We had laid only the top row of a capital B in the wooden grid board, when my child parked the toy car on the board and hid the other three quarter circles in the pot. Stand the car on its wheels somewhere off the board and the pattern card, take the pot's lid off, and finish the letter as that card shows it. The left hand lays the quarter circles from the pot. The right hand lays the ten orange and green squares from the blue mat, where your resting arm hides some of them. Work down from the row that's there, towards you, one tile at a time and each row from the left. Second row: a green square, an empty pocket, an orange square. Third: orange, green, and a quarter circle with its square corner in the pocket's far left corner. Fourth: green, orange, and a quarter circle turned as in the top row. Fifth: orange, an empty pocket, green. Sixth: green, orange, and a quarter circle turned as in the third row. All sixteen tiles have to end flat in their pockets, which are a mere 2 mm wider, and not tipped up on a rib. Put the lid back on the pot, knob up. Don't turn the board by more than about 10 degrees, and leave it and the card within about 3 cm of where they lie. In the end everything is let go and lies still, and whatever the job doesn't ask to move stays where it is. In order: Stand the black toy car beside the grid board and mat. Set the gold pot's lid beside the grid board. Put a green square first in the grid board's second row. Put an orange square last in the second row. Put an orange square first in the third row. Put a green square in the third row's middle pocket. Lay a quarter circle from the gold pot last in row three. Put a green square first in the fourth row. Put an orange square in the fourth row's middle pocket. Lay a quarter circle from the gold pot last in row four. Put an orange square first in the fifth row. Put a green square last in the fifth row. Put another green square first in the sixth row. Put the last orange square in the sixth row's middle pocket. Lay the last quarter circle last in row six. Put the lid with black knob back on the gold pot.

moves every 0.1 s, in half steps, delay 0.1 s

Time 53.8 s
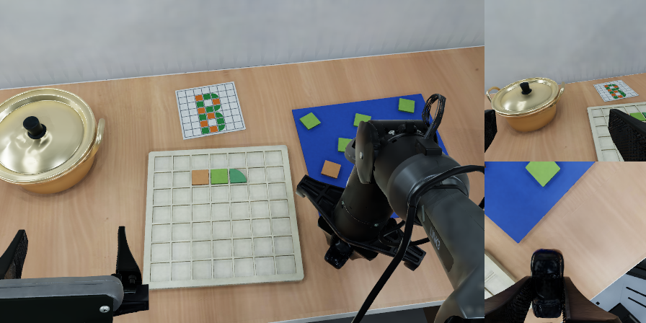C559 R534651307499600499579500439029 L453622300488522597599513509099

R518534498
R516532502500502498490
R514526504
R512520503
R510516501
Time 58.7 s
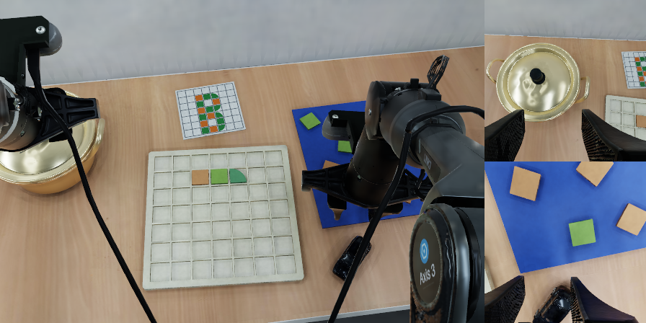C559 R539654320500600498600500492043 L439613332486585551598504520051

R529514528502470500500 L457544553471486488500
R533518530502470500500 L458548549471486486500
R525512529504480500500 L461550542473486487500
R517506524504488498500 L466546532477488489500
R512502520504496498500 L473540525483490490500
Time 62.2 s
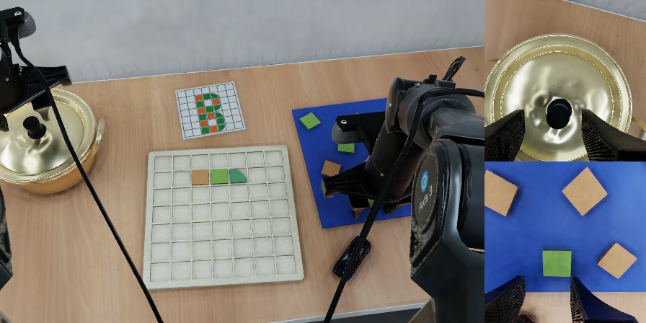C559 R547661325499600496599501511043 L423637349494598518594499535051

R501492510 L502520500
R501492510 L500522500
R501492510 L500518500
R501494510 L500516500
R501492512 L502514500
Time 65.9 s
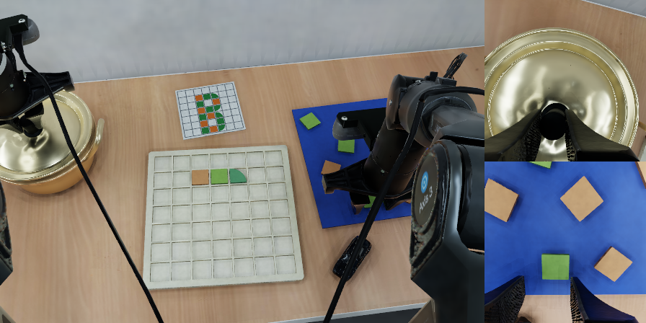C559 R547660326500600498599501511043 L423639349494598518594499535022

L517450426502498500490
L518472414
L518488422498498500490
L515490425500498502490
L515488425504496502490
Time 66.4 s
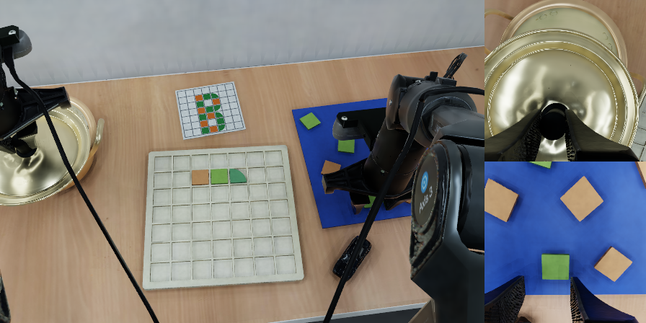C559 R547660326500600498599501511043 L427632335494598516593499537022

L512488431504496502490
L513490429504496502490
L513490425504494502490
L512492433504496502490
L512492431504494502490
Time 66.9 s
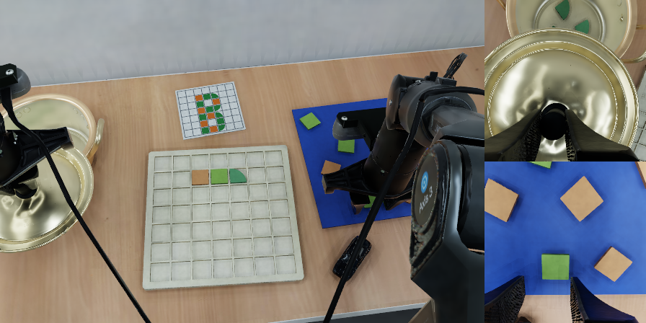C559 R547660326500600498599501511043 L431631317494598516592499540022

L515492425504494502490
L514492431504494502490
L512516437502494502490
L511538439500494502490
L507562459
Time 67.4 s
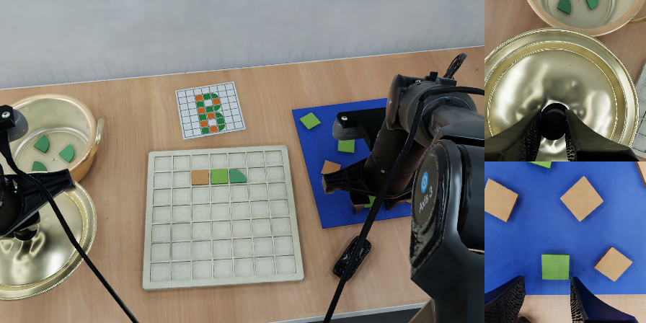C559 R547660326500600498599501511043 L434632305492598517590499543022

L500572482
L496564500506498503490
L494558503
L496552503
L496544503
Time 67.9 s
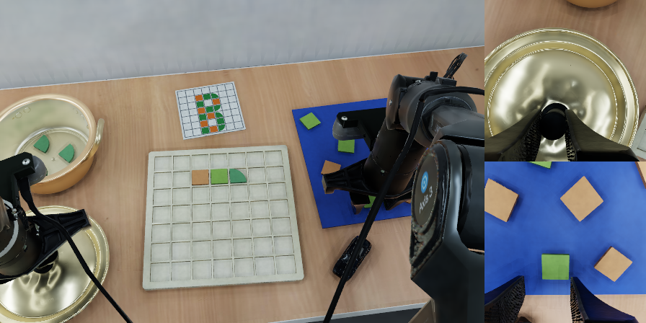C559 R547660326500600498599501511043 L435647301492598518589499545022

L496536503
L496530502
L498526502
L498520500
L498518500
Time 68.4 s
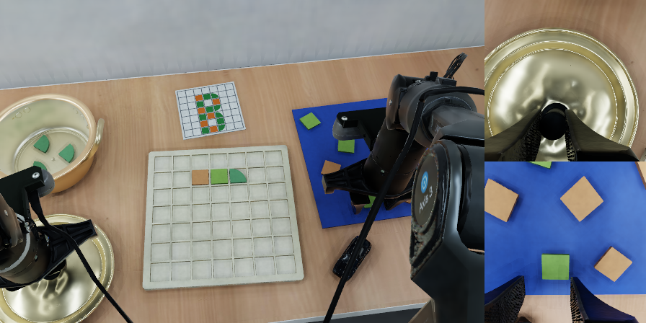C559 R547660326500600498599501511043 L435653301492598518589499545022

L498518500
L498516500
L498512500
L498510500
L498508500
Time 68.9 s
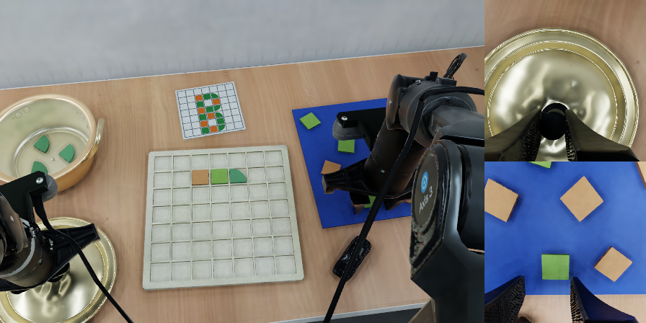C559 R547660326500600498599501511043 L435656301492598518589499545022

L498506500
L498504498
hold
hold
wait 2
L498500500500502502523
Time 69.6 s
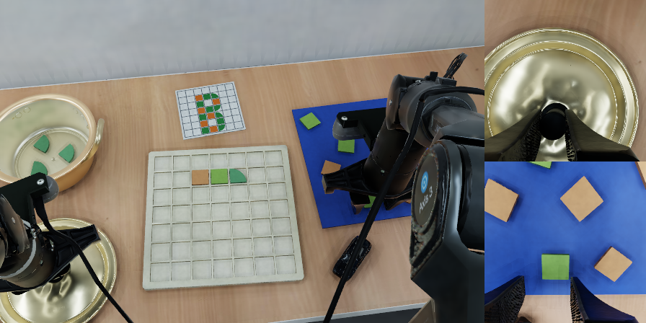C559 R547660326500600498599501511043 L435657301492598518589499545022

L498500500500500502523
L500500500500500500515
hold
hold
hold
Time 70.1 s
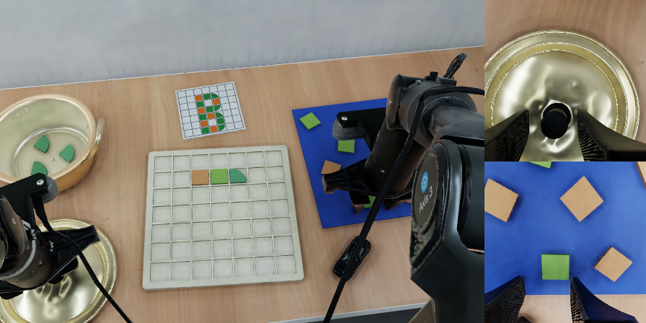C559 R547660327500600498599501511043 L435657301491598518589500545044

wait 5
R503504504
R505508509500496500500
R507510511
R507514511
R509516511
R507512507
R505510505
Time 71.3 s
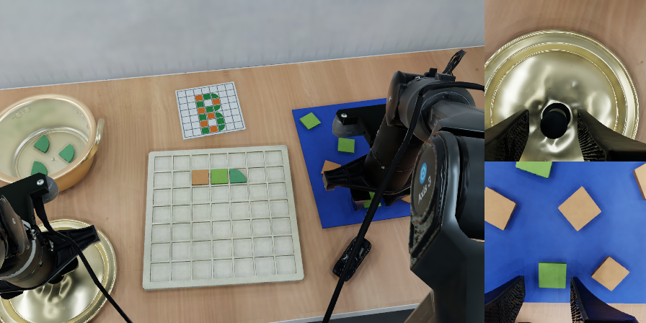C559 R547661329500600498599501513043 L435657301491598518589500545044

R504508500
R504508500
R504508500
R504508500
R504508500
R504508500
R504506500
hold
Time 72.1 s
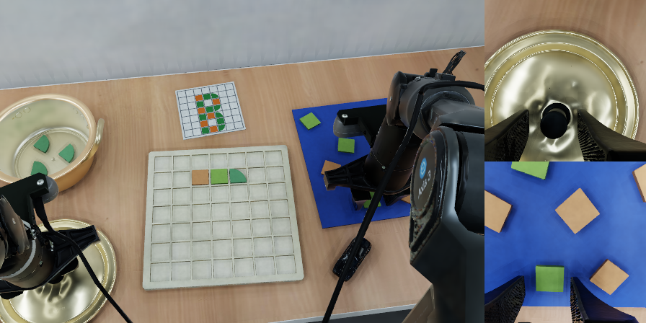C559 R548662329500600498599501513043 L435657301491598518589500545044

hold
hold
hold
R500500500500500500474
R500500500500500500474
R500500500500500500487
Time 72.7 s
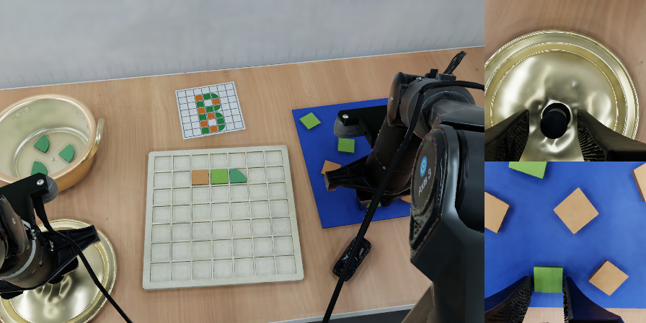C559 R548662329500600498599501513027 L435657301491598518589500545044

R500500500500500500494
R500500500500500500494
R500500500500500500494
R500500500500500500504
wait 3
R500490504504500500500 L498490504504500502500
R501480508508500499500 L495480507509500505500
R501462506508500499500 L495464505507500505500
R499448506506500499500 L497450506505500505500
R472446501500502498500 L494434513500502500500
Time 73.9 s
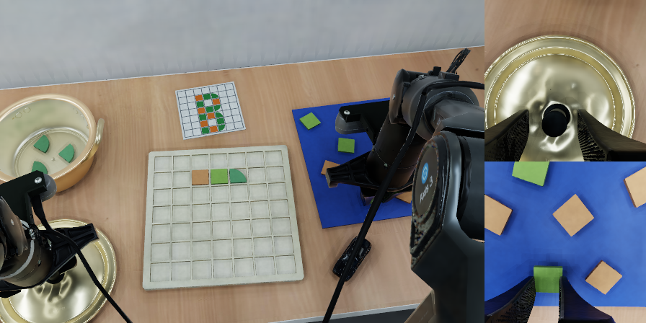C559 R549658331500600502599499513024 L435653301490597520589500545044

R444450493 L489422527494504499500
R433458490492504499500 L488424531494506499500
R425472491492504497500 L489442543492506497500
R419482490492504497500 L492462551488506497500
R413488489492504497500 L491470561489506495500
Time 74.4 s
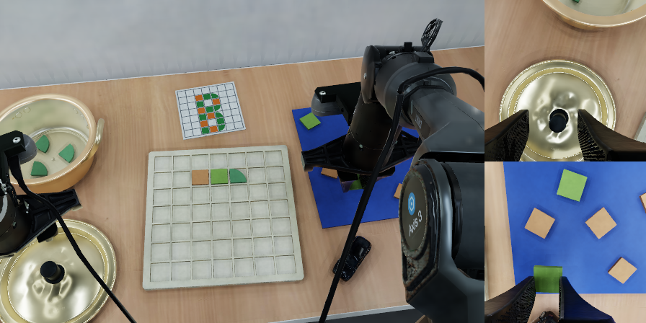C559 R538651331501600499599499513024 L432641307492598517590500544044

R437492490494504497500 L492478547492504497500
R439494491494504497500 L492484549492504497500
R431498490492504497500 L493488558490506497500
R419500490493504495500 L492486569490506497500
R439500491492504497500 L494488552494504497500
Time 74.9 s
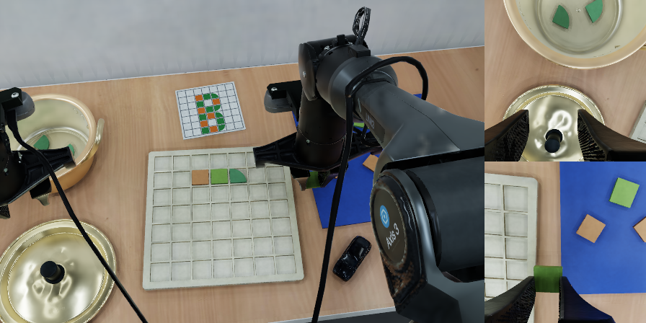C559 R520650331503600497599497512024 L429638320496600509592501540044

R439500489492504497500 L494490552496504498500
R431500490493504495500 L493492558496504498500
R417500488491506495500 L494490570496506498500
R437500488492504497500 L498490552
R439502489492504497500 L498490554502504500500
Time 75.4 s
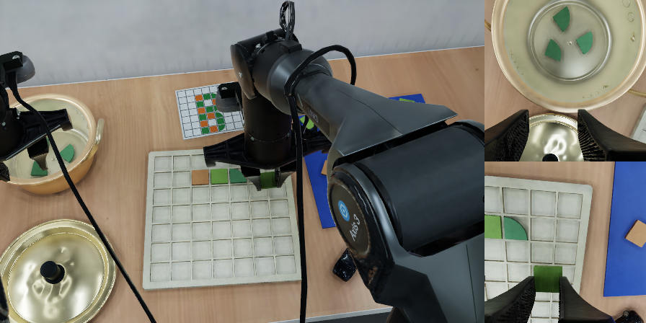C559 R507650331505600494599495511024 L427638331497600507592500538044

R431504488492504497500 L495490560506504503500
R423506489494506497500 L494490568508506503500
R435504486494506499500 L495490556508504503500
R451514486492506499500 L500492532506504503500
R461520487490506497500 L502492514
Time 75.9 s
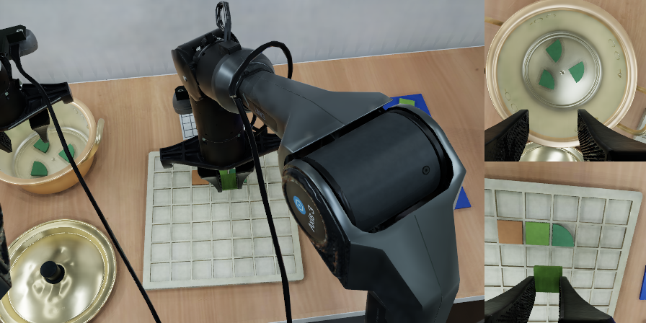C559 R494652331507599493599494510024 L425637341497600509593500536044

R467522488490504497500 L503492508
R473520489492504497500 L503492508
R481512488494502497500 L503492508
R483508488494502499500 L503492508
R483508490494502499500 L501494506
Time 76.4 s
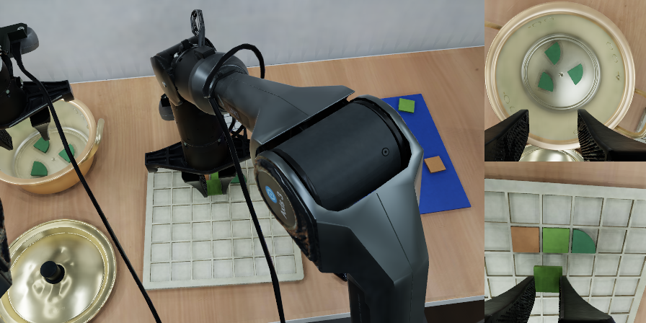C559 R489656331509599489599492509024 L425637342497600509594500535044

R483510490494502499500 L502496504
R483510488494502497500
R485510488
R485508488
R489504489
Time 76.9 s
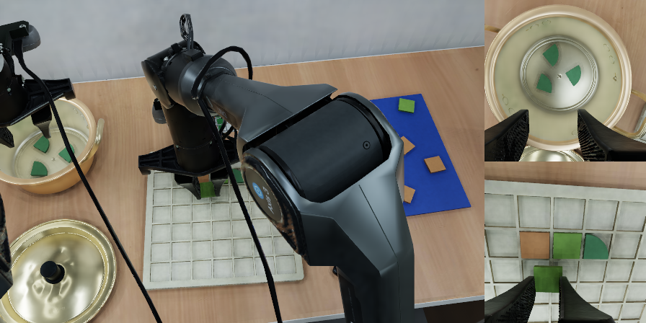C559 R487658331509599488599492509024 L426637342496599510594500535044

R493502489
R495500489
R495498489
R495498489
R495498489
R495498489
R495500489
R497500492
R499500494
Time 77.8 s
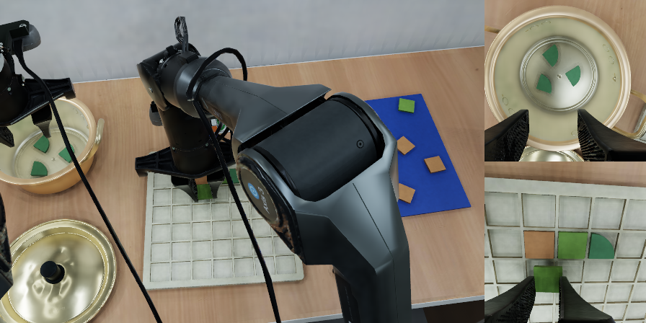C559 R486659331510599487599491508024 L426637342496599510594500535044

R501498494
R501498494
R501500494
R500500496
R500498496
R501498494
R499500494
R499500494
R500498496
R500498496
R497502496500502502500
R494504497500504502500
R492506499
R492506501
R490506503
R489506505
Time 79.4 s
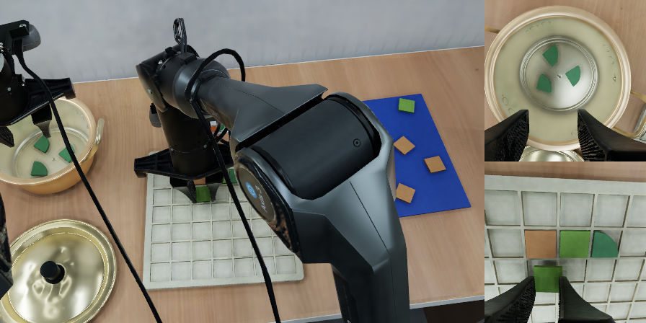C559 R485660330509599486599491507024 L426637342496599510594500535044

R489506505
R490506503
R492504501
R494502501
R494500501
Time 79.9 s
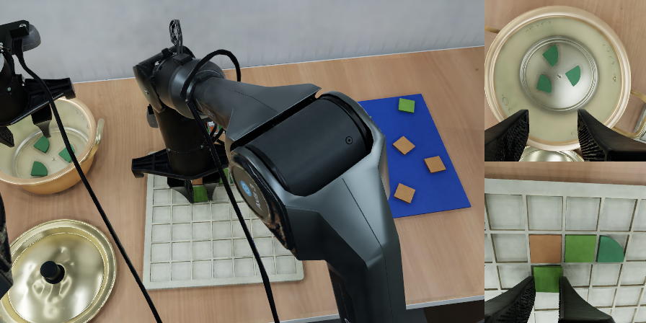C559 R484661331509599487599492507024 L426637342496599510594500535044

R496500502
R496500502
R496500502
R496500500
R496500500
R496500500
hold
R496500500
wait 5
R500500500500500500514
R500500500500500500510
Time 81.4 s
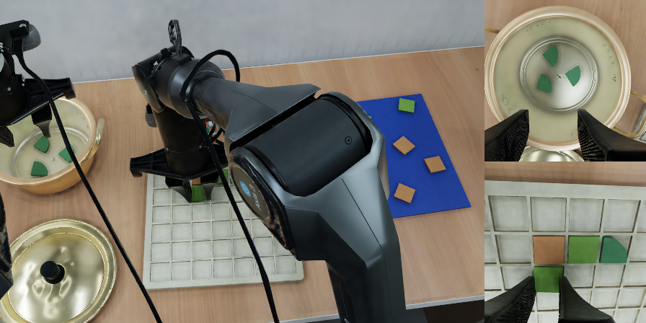C559 R484661331509599487599492506028 L426637342496599510594500535044

hold
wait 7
R500490502504500502500
R497480506506500503500
R498464504507500505500
R500452502507500505500
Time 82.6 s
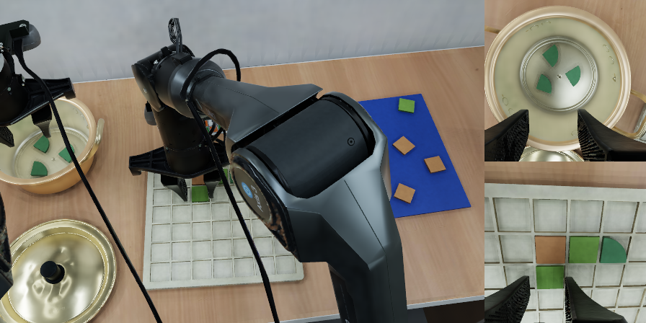C559 R483659332507599489600494506034 L426637342496599510594500535044

R530460502506506503511
R563472497502512500511
R587484496500516496506
R569494498498512496500
R568498500500512498500
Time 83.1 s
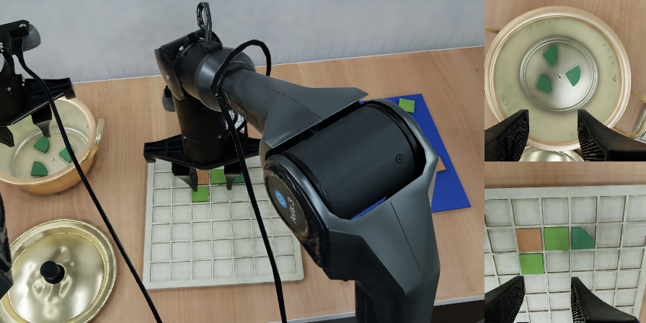C559 R490653331505599491600495499044 L426637342496599510594500535044

R578498501504512498500
R595498501506514499500
R570498502504510498500
R570500504504508498500
R578500503506510499500
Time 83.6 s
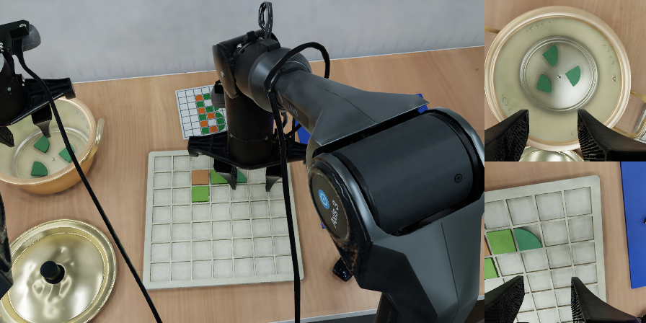C559 R504652331503600492599496488044 L426637342496599510594500535044

R594500503506514499500
R570500502504510498500
R569506508504508498500
R575510513504510498500
R581512516506512501500
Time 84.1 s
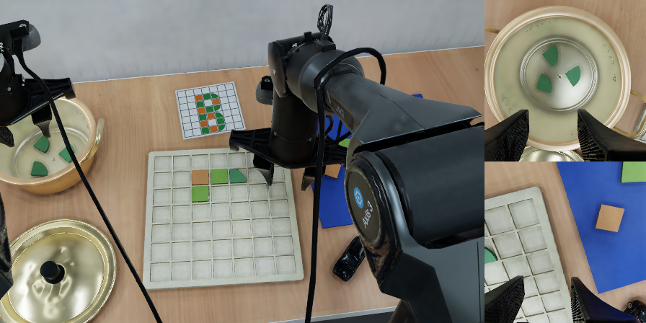C559 R519653333501600495597498477044 L426637342496599510594500535044

R565508512504508500500
R549514514504508500500
R537518514504510500500
R530522516504512500500
R525524511500512500500
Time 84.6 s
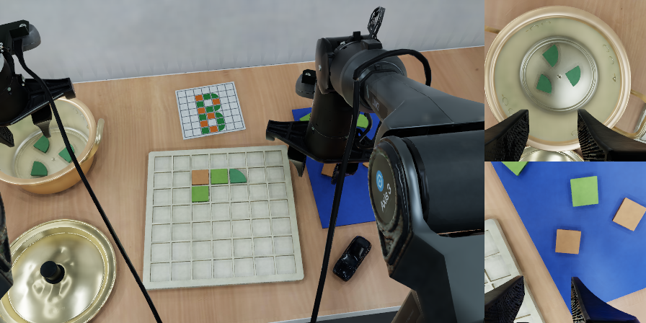C559 R528655337500600499595500470044 L426637342496599510594500535044

R518518504498508500500
R514516502
R516514504
R515516508
R515514508
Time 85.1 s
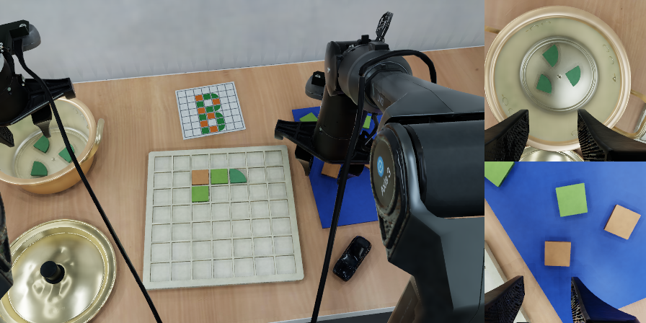C559 R531658338500600499594500466044 L426637342496599510594500535044

R513512510
R513510512
R511506511
R507504509
R505502507
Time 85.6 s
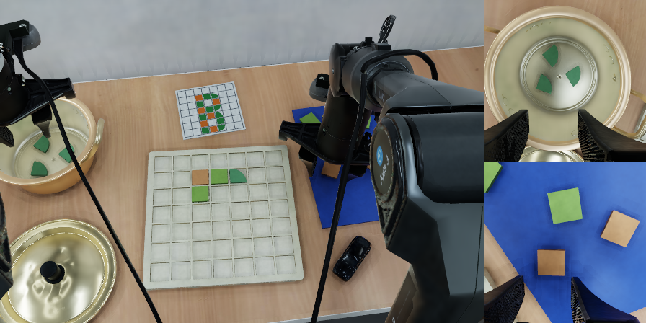C559 R532660339500600498594499466044 L426637342496599510594500535044

R505502505
R505500505
R505500505
R505500505
R505500505
R506502503
R504502502
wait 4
R503504504
R505508509
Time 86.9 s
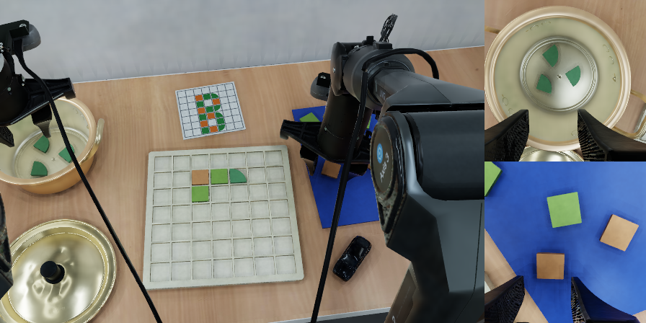C559 R533660340500600498594499466044 L426637342496599510594500535044

R505510511502502500500
R505510509
R505508509
R503506506
R502502504
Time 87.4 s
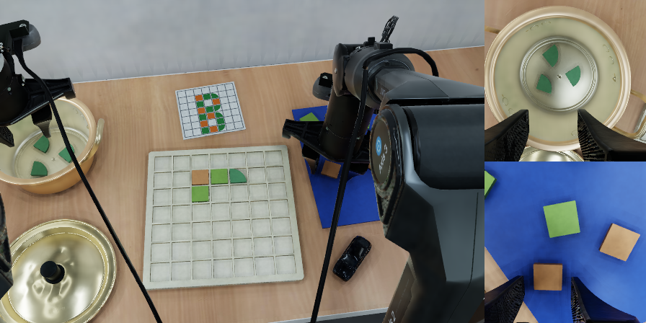C559 R534662342500600499594500465044 L426637342496599510594500535044

hold
hold
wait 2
R500500500500500500473
R500500500500500500473
R500500500500500500486
